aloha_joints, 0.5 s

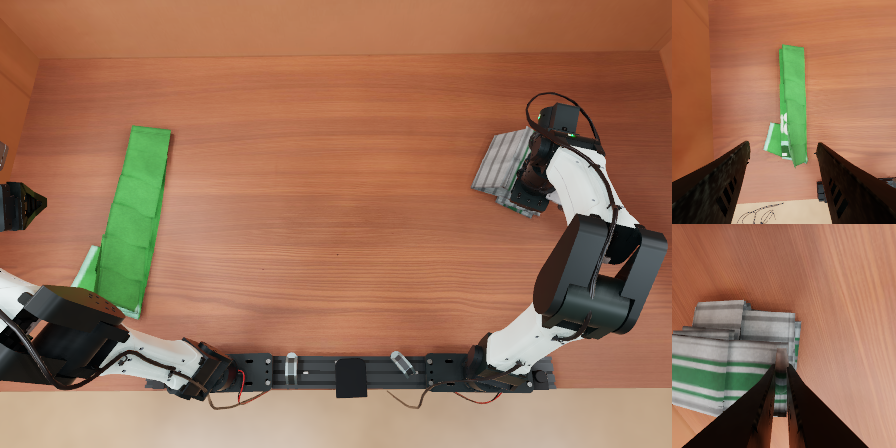R joints -14 106 73 -48 11 100, 351 -374 74, 11 -23 -97, -88 42 -20, 12. L joints 55 105 119 -90 23 57, 257 513 288, 45 -4 -89, -7 -100 1, 62. Camera 12 12 890, 32 1 -95, 0 -100 -1
[0.954, 1.834, 2.072, -1.578, 0.401, 0.998, 0.69, -0.250, 1.848, 1.280, -0.835, 0.186, 1.752, 0.13]

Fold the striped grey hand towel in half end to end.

[0.954, 1.834, 2.072, -1.578, 0.401, 0.998, 0.68, -0.116, 1.714, 1.424, -0.894, 0.238, 1.600, 0.00]
